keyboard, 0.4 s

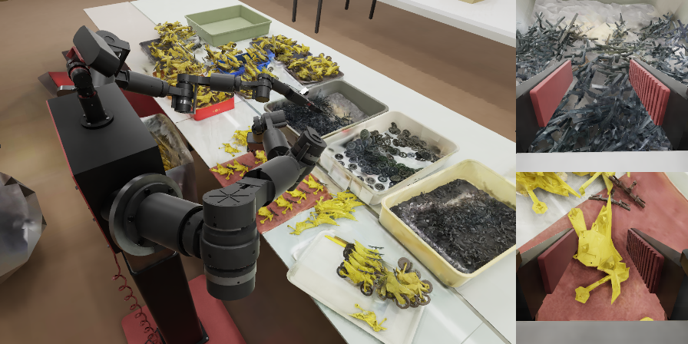R 21 935 1103, 5 83 56, 100 0 -10, 52. L 280 858 1353, 71 61 36, 45 0 -89, 58. Camera 956, 0 69 73, 100 -1 0

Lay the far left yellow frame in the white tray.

R> a1 r1 w1 x28
